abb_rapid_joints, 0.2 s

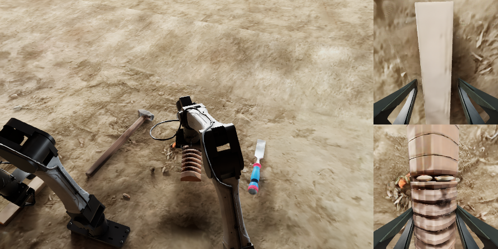R joints 37 129 103 -51 5 19, 401 47 352, 24 6 -97, 29 -96 2, 72. L joints 94 107 63 -49 12 102, 16 535 323, 21 -5 -98, -14 -99 2, 76. Camera -373 -202 1334, 65 23 -72, 33 -94 0
T_ROB_R: MoveAbsJ [36.7,129.1,103.0,-50.7,5.4,18.9], vmax, fine, tool0;
T_ROB_R: g_MoveTo 71.7;
T_ROB_L: MoveAbsJ [93.5,107.4,63.5,-49.4,11.6,101.6], vmax, fine, tool0;
T_ROB_L: g_MoveTo 76.1;

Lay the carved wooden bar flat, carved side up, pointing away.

T_ROB_R: MoveAbsJ [35.1,144.5,130.2,-59.1,10.5,31.9], vmax, fine, tool0;
T_ROB_R: g_MoveTo 30.7;
T_ROB_L: g_MoveTo 76.0;
